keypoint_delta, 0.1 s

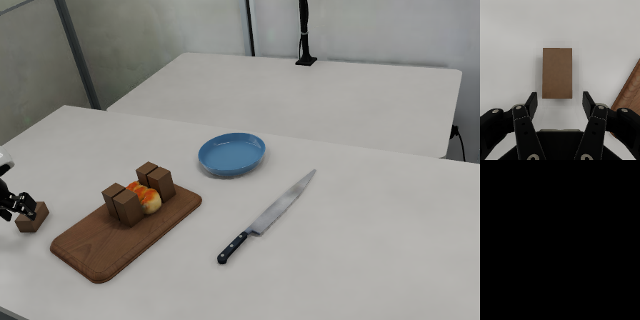R -637 682 857, 5 93 37, 99 -1 -11, 65. Camera 738, -7 56 83, 99 12 0

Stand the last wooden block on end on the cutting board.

R497527509494500498503502498
